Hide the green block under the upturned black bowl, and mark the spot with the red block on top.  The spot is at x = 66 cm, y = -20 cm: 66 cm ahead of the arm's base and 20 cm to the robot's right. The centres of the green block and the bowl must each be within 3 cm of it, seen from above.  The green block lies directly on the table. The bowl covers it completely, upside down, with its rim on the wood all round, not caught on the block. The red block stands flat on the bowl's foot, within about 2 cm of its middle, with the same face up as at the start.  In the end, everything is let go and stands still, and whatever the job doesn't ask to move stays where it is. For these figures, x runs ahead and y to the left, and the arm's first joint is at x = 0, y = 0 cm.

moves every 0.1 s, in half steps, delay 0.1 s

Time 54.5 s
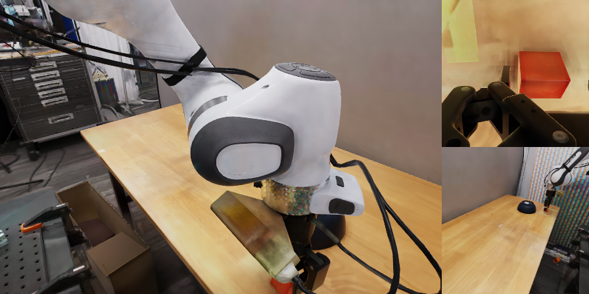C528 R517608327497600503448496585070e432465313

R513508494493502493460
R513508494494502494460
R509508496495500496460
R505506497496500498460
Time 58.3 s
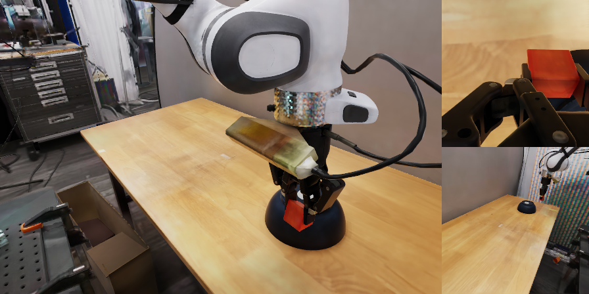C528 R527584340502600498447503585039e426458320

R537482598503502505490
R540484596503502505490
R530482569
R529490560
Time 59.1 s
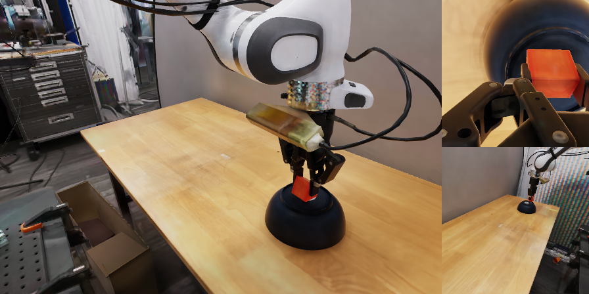C528 R535587361501600500448500585039e434467327

R509496518
R506496513
R506496510
R506494510
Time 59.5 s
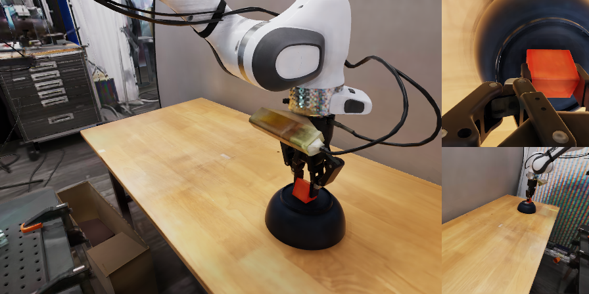C528 R536590364500600501448500585039e436470328

R508492512
R505490511
R504492509
R502494511
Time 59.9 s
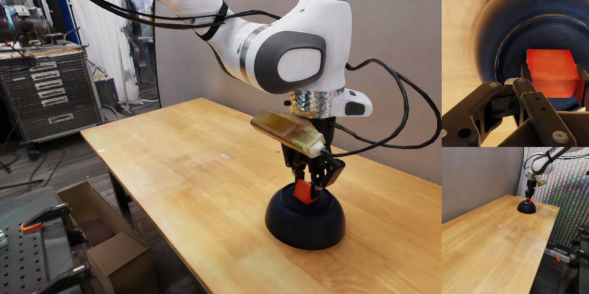C528 R537591364500600500448500585039e437471328

R502496511
R502498511
R502498511
R502498511
R499498510
R499498510
R499498510
R499498510
R499498510
R499498510
R499498510
R499498510
R499498510
R499498510
R499498510
R499498510499502503526
R499498510499502503526
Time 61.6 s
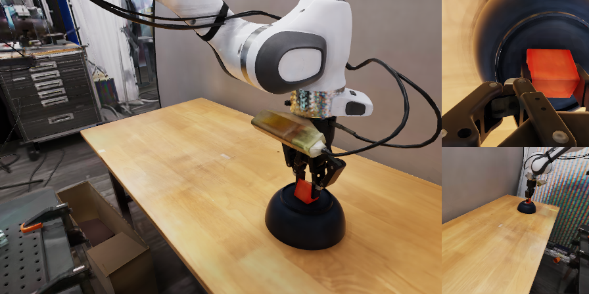C528 R537592365501600500448500585039e437471329

R499498510499500503526
R498498508499500503525
R502490506498500501516
R504480502500500500507
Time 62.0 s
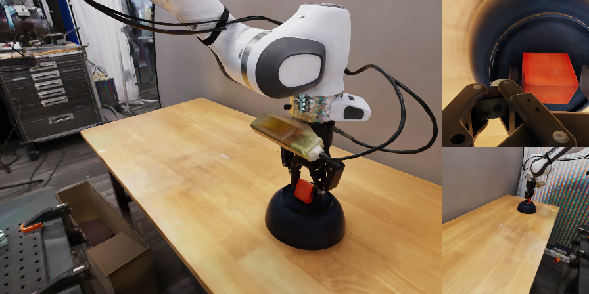C528 R537594366500600500448499586061e438472329

R502478499
R498482497
R493488497
R492492498
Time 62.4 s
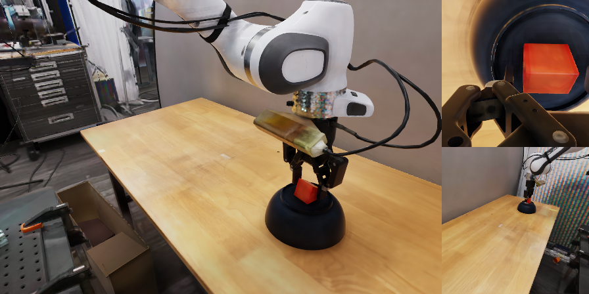C528 R538592366500600500448500586065e438473329

R492494498
R492496498
R492498498
R492476498
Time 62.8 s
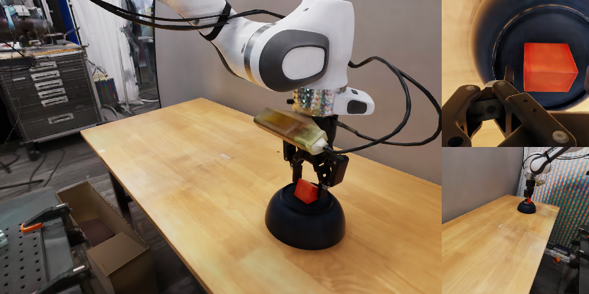C528 R538591366500600500448500586065e437472329

R493452500
R493426500
R494410502
R493404504
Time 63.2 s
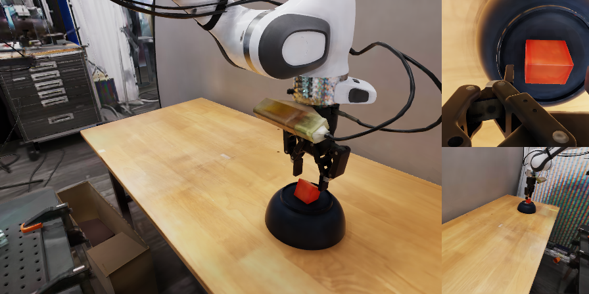C528 R538585365500600498448501586065e435469329

R492406505
R493438507
R494468506
R497494507
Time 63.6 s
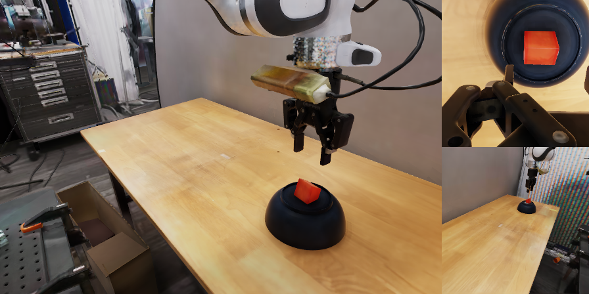C528 R537571365501600497449503586065e431464329

R497508507507498503500
R499510506507498503500
R500508507506498501500
R502506506
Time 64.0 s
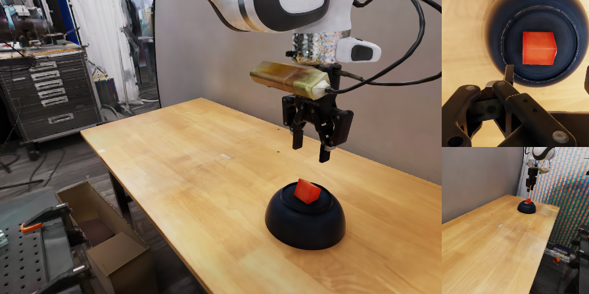C528 R537571365500600498449502586065e430463329

R504506507
R504504507
R505504504
R507504503
